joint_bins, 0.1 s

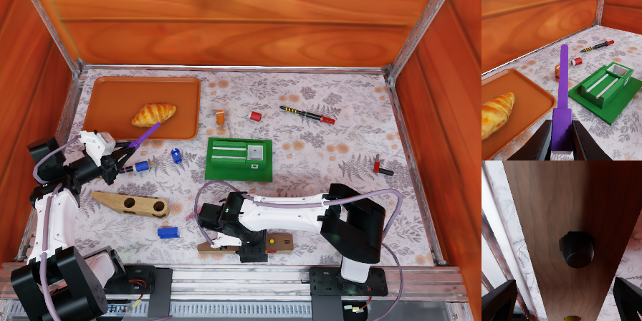R joints 74 104 66 -67 5 -17, 92 -67 45, 0 -27 -96, 100 0 0, 75. L joints 25 61 33 -12 68 39, 288 268 211, 65 -72 -25, -74 -67 -2, 14. Camera -146 5 957, 48 -2 -88, 0 -100 3

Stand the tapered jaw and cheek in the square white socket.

128 128 128 128 128 128 214 128 128 128 128 128 128 0
